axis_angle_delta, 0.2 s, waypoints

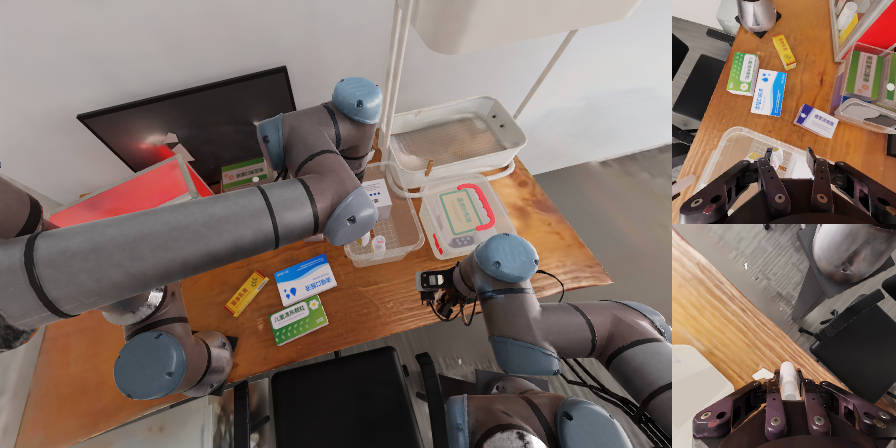R 233 -214 67, 0 0 -100, -89 46 0, 28. L 395 67 188, -7 11 -99, 80 61 1, 55. Camera 73 1 755, 44 11 -89, 14 -99 -6

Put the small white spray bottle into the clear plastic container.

right position: 1.1 0.8 8.4; rotation: 0.04 -0.12 0.99 0.3; gripper: 0.0
left position: -0.1 7.8 -1.3; rotation: -0.20 -0.05 0.98 26.6; gripper: 7.0
